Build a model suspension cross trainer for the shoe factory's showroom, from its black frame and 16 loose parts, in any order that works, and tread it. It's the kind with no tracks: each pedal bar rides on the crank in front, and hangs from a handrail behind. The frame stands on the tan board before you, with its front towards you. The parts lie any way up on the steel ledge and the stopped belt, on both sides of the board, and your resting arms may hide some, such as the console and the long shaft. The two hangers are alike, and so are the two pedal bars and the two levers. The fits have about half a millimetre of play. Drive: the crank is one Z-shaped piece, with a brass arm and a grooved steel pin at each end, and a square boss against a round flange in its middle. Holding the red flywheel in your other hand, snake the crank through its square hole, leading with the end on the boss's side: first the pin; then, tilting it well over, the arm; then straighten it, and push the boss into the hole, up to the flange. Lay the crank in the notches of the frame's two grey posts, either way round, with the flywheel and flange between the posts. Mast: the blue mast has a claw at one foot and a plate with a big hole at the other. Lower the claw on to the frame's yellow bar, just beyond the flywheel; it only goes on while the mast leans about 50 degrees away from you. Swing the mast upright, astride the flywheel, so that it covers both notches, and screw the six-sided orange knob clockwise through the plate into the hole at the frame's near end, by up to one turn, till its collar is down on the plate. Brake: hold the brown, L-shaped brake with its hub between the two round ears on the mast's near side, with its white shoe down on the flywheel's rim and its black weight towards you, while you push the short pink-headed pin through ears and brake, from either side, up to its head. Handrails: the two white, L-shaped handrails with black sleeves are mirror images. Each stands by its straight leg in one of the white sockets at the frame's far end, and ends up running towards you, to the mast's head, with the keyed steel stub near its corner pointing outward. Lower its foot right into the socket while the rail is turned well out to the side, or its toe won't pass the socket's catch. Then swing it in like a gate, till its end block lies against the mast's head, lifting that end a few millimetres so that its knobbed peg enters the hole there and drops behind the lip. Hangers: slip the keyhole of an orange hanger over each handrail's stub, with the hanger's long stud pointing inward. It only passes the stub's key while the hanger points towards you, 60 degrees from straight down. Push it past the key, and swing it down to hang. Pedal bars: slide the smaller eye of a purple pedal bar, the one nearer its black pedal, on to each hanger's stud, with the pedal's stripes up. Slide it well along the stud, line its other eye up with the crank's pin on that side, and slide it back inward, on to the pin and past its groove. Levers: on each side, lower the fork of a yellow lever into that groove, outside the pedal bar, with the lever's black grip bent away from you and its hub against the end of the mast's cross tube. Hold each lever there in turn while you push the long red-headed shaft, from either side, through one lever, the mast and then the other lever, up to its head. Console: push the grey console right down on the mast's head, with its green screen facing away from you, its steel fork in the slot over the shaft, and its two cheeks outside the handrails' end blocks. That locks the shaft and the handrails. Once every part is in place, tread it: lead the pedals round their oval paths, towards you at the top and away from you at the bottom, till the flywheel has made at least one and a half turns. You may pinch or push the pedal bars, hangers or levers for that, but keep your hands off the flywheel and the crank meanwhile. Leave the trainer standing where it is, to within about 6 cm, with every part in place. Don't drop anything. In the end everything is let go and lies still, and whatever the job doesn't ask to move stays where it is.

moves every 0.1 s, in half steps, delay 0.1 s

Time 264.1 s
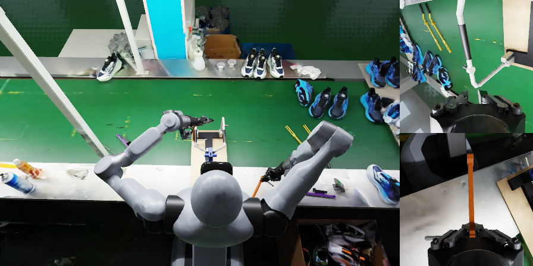C557 R578811363451587490421461547010e605659346 L514759437571554545434572518019e388737350

R497498508496534513491
R495496507494536515491
R493496505494536515491
R494496503494536515491
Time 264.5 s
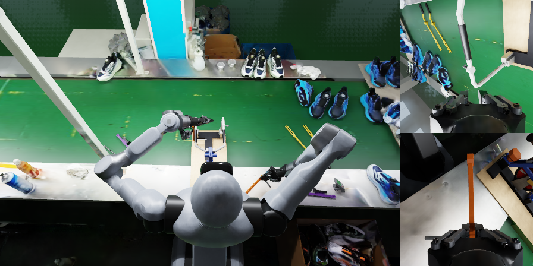C557 R576809367440580504443454568010e608661345 L514759437571554545434572518019e388737350

R494496501494536515491
R494498503494536515491
R492498503494536515491
R494498503492534515491
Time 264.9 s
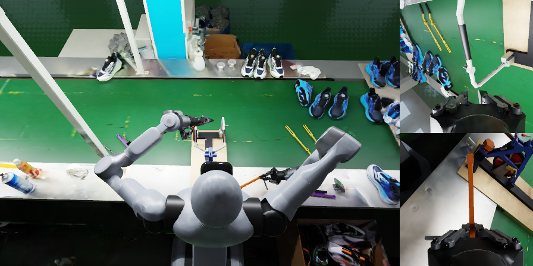C557 R574808369434573518468452582010e612663343 L514759437571554545434572518019e388737350

R492498501492534515491
R492498503492536515491e531512472
R490498501492536515491e536512463
R489496507494536515491
